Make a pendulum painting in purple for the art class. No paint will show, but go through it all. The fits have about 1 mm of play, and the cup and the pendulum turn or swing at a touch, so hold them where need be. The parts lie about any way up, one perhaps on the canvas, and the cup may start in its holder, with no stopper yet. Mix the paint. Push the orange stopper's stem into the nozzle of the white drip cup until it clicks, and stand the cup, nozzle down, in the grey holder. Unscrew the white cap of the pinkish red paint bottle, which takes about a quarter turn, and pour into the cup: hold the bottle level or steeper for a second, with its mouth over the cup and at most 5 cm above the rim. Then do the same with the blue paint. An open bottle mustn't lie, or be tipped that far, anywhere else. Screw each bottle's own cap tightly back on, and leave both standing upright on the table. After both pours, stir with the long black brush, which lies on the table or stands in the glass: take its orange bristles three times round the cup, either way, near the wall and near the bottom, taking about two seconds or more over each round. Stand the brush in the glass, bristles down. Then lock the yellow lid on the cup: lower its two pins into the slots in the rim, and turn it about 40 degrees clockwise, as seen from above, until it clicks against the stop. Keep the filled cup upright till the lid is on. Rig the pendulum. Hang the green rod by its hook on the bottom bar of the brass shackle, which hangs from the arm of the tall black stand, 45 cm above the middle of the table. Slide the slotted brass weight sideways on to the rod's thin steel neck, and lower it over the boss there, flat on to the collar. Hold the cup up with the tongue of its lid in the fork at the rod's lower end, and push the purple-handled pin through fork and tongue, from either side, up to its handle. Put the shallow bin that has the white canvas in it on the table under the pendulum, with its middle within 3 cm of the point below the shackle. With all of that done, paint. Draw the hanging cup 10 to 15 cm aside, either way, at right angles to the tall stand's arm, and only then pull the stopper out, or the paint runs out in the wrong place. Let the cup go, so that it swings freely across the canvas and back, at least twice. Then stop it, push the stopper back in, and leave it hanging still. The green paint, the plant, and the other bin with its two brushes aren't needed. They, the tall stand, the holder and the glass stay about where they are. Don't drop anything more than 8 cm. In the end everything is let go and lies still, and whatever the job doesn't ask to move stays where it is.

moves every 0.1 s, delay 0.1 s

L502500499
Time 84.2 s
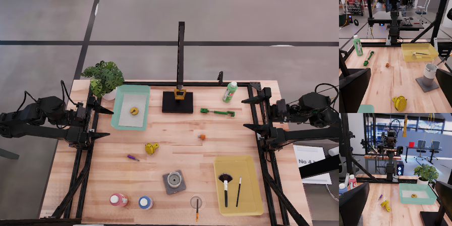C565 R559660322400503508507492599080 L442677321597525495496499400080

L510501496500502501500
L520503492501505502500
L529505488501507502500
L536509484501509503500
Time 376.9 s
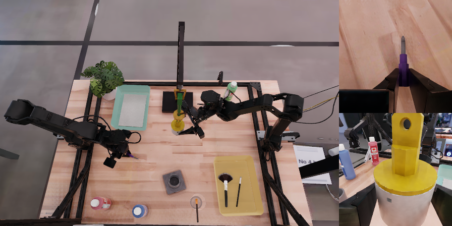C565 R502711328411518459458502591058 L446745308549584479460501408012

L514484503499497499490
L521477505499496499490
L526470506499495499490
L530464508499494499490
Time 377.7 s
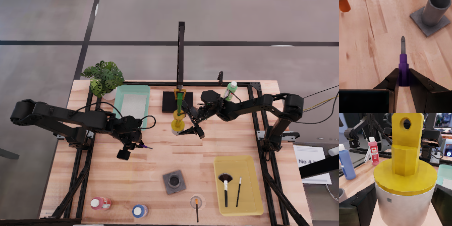C565 R502711328411518459458502591058 L467719314556582485474499403012

L529453520499491498490
L527455520499491498490
L523458521499492498490
L519461521499493498490
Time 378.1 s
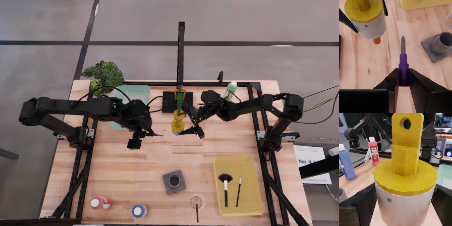C565 R502711328411518459458502591058 L479702322559580490486498401012

L516465519499494498490
L513471517499494499490
L509477514499495499490
L506483511499496499490
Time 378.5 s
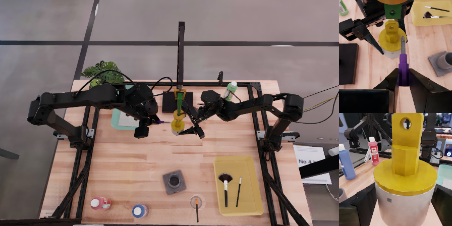C565 R502711328411518459458502591058 L485689329562579494494497400012

L503491506
L502497503
hold
hold
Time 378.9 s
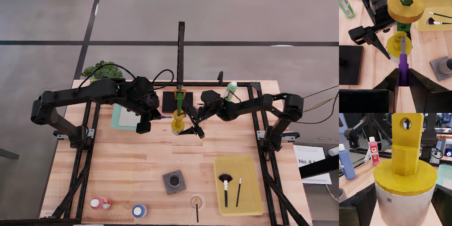C565 R502711328411518459458502591058 L486687331562578495496497400012

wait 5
R500496498
R501492497499501500490
R500490498
R500491499
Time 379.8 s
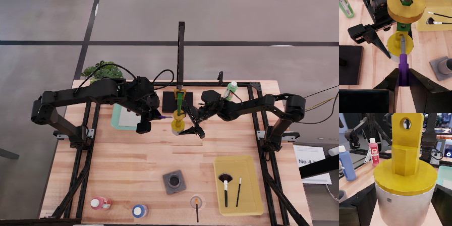C565 R502708328410518459459503591058 L486687331562578495496496400012

R500492501
R500491501
R500491500
R500491500
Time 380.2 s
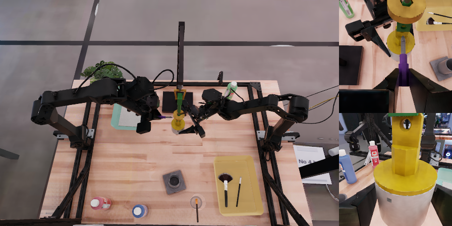C565 R502705328410518460459503591058 L486687331562578495496496400012

R500490500
R500490500
R500494500
R500498500
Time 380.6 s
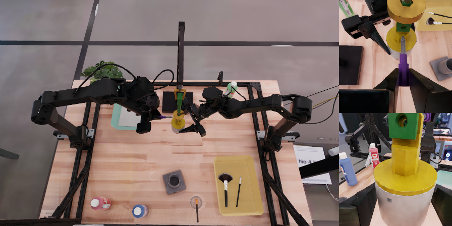C565 R502702328410518460459503591058 L486687331562578495496496400012

hold
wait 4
L504501499
L508500498500500501490
L510500498
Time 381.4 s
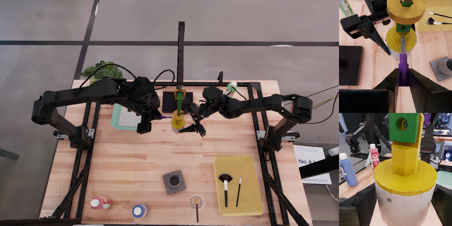C565 R502702328410518460459503591058 L487687330562579494496496400012

L506500500
L504501500
L504500500
L505500500
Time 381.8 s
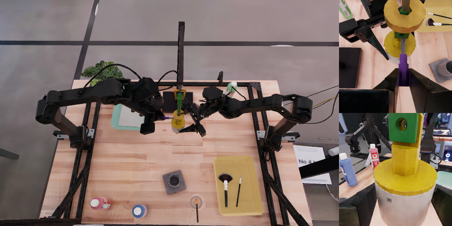C565 R502702328410518460459503591058 L490687330561579494496496400012

L506499500
L506500500
L505500500
L505500500
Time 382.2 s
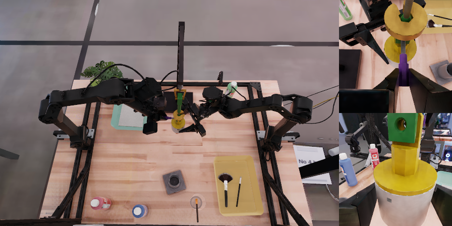C565 R502702328410518460459503591058 L492687330561579494496496400012

L505500500
L503499500
L503500500
L504499499
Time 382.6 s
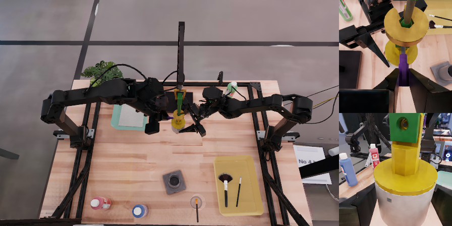C565 R502702328410518459459503591058 L493687330561579495496496400012

L504500500
L503499500
L503499500
L503500500
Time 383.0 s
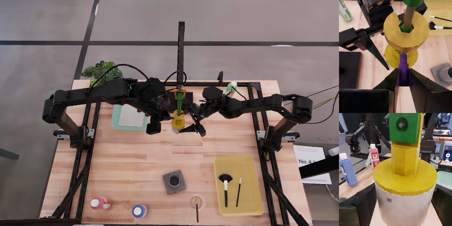C565 R502702328410518459459503591058 L495687330561579495496496400012

L504500500
L503499500
L503500500
L504499500
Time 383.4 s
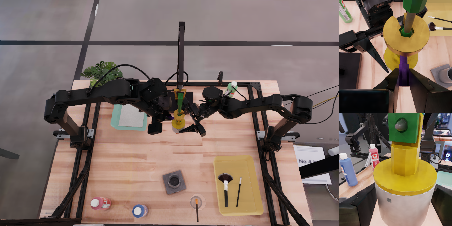C565 R502702328410518459459503591058 L496687330561579495496496400012

L504500500
L503500500
hold
hold
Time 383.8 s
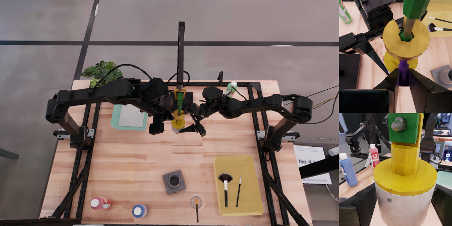C565 R502702328410518459459503591058 L497687330561579495496496400012

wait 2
L501500500500500500517
L500501501500499501517
L500500500500500500514
hold
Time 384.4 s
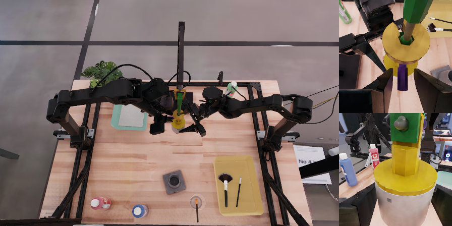C565 R502702328410518460459503591058 L497687330561579495496496400027

hold
hold
hold
L496495500
L492491500
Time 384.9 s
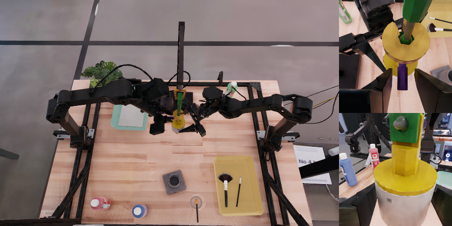C565 R502702328410518460459503591058 L497687330561579495497496400027

L490488501
L492490501
L491489500
L491489500
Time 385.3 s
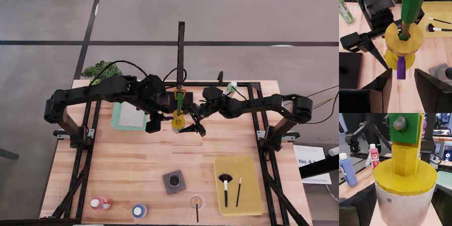C565 R502702328410518460459503591058 L493682330561579495497496400027

L490488501
L492489501
L496494500
L499498500
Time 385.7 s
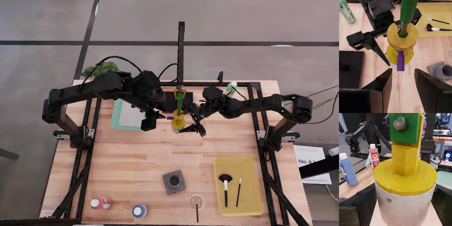C565 R502702328410518460459503591058 L490678330561579495497496400027

hold
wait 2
R500501501502499499490
R499502503504498498490
R499502502503498498522
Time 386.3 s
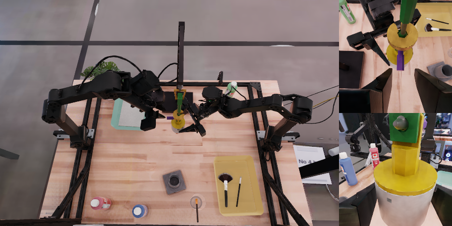C565 R502702328411520459458501591058 L490678330561579495497496400027

R500501501501500499522
R500500500500500500517
hold
hold
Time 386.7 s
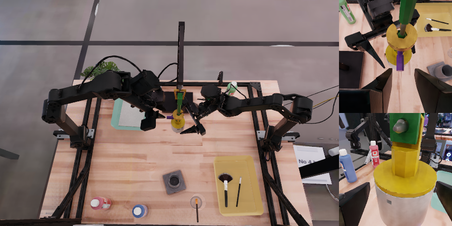C565 R502702329411521458457500590079 L490678330561579495497496400027

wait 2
R505499503
R510498505
R512499506
R511499504
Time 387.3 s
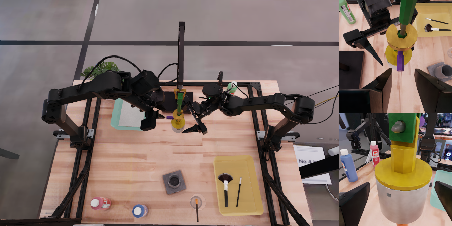C565 R505702330411520458458500591079 L490678330561579495497496400027

R509498505
R508499504
R507500503
R506500503
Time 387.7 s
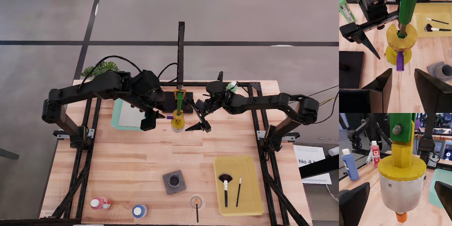C565 R508701332411520458458500591079 L490678330561579495497496400027

R506499503
R506499503
R506499503
R505500502
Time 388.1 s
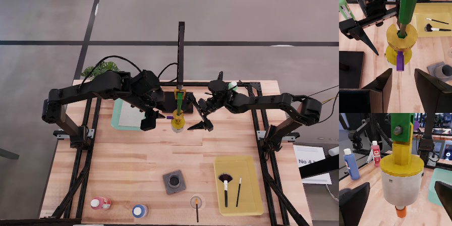C565 R510700333411520458457500590079 L490678330561579495497496400027

R504500502
R504500502
R504499502
R505500502
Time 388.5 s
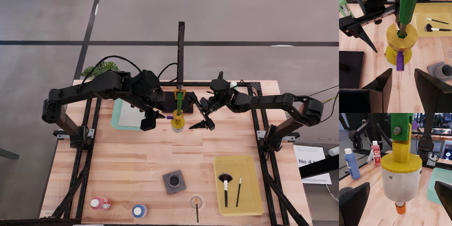C565 R512700333411520458457500590079 L490678330561579495497496400027

R505500502
R504500502
R504499502
R504499501
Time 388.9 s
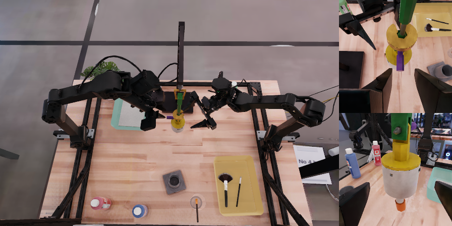C565 R513700334411520458457501590079 L490678330561579495497496400027

R504500502
R504500502
R502499501
hold
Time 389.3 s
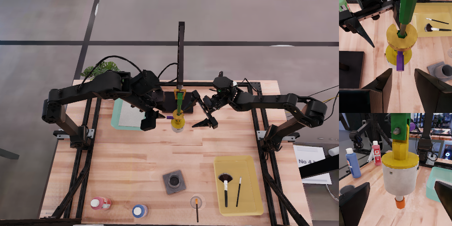C565 R515699335411520458458501591079 L490678330561579495497496400027

hold
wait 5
L495512510497497504500
L482540533490491511500
L469561548484486515500
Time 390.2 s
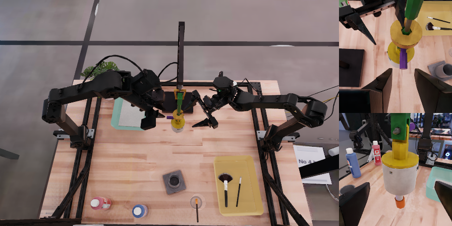C565 R515699335411520458457501590079 L488685336556582494502491400027

L469553539485488512500
L484523516493494505500
L496503502
L500498499
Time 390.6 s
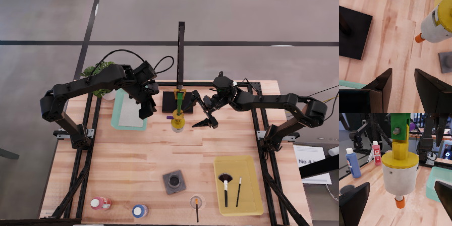C565 R515699335411520458457501590079 L480697345548587489515479403027

hold
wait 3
L496512498501500505500
L481542492503502520500
L459572486508505537500
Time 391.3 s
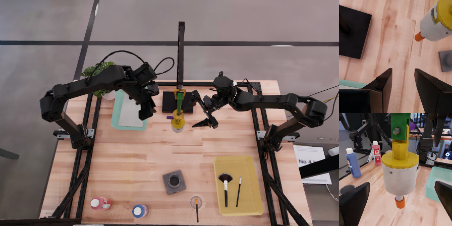C565 R515699335411520458457501590079 L477703344540591490516482403027

L437583485513509549500
L427570489516513550500
L433547496516515543500
L454524499512511529500
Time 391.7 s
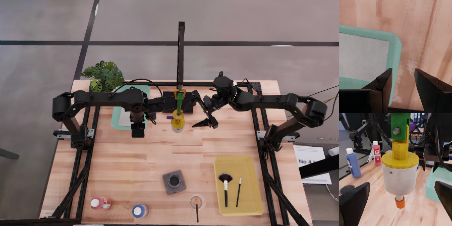C565 R515699335411520458457501590079 L450730340476596510501511401027

L481508500505505513500
L496502500501501503500
hold
hold
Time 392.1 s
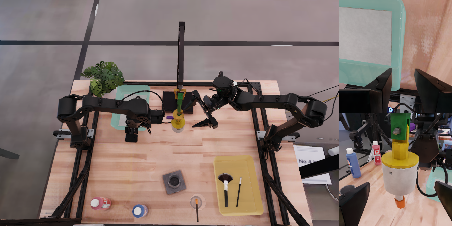C565 R515699335411520458457501590079 L446732340466593516495515401027

hold
hold
hold
L499506501
L498511503
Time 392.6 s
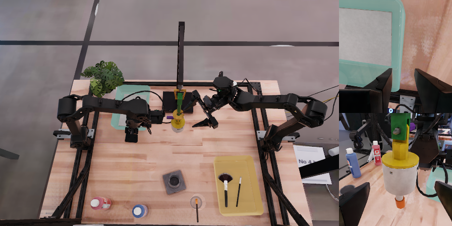C565 R515699335411520458457500590079 L445733340466593516495515401027

L497512502
L498511502
L499509502500501500500
L498508502
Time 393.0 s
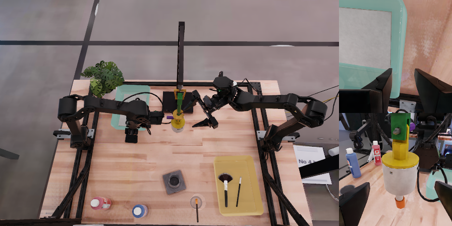C565 R515699335411520458457500590079 L445737341466593516496515401027

L498508501
L498508502
L497508502
L498505501
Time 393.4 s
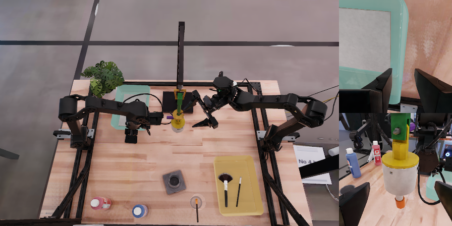C565 R515699335411520458457500590079 L444740342467593516495515401027

L499504501
L499505501
L498506501
L499505501
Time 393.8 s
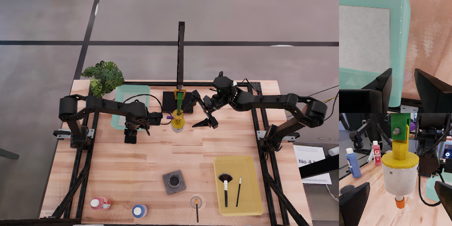C565 R515699335411520458457500590079 L443742342466593516495515401027

L499504501
L499504501
L498504501
L498505501
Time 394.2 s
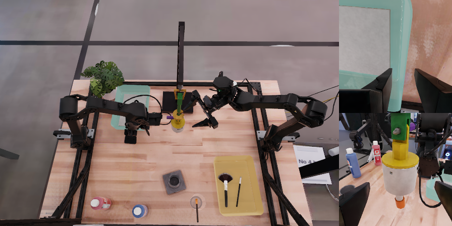C565 R515699335411520458457500590079 L442744342466593516495515401027

L498504501
L499504501
L499504501
L499504501
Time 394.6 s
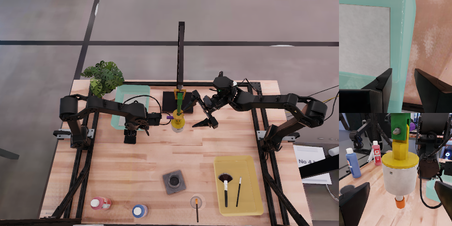C565 R515699335411520458457500590079 L442745342466593516495515401027

L499504501
L499504501
L499503500
hold
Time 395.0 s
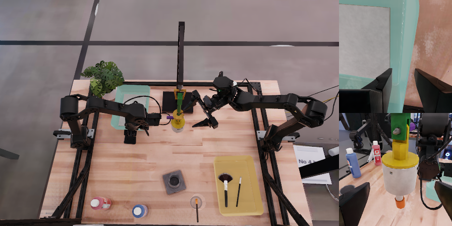C565 R515699335411520458457500590079 L442747343467593516495515401027

hold
hold
hold
L500501500500500500473
L500500500500500500473
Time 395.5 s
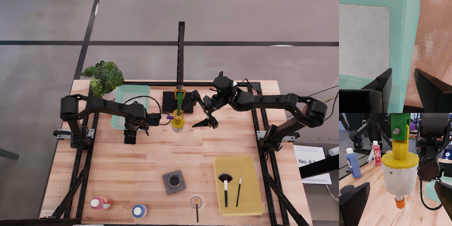C565 R515699335411520458457500590079 L441747343467593516495515401016

L500500500500500500485
hold
hold
hold
